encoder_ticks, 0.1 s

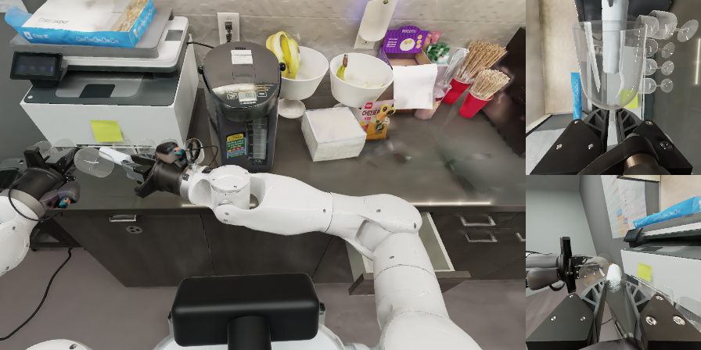R joints -23 -71 11 -103 81 10 -20, 437 261 249, 44 89 -10, 87 -45 -19, 13. L joints 4 21 7 -124 2 4 -3, 459 386 247, 96 -16 -22, -23 0 -97, 7. Camera -5 1 756, 61 -6 -79, -5 -100 4
1786,1236,2172,873,2975,2156,1821,13,2088,2289,2124,634,2073,2095,2016,7

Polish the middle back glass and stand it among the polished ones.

1786,1236,2172,873,2975,2156,1821,0,2088,2270,2123,678,2072,2069,2018,0
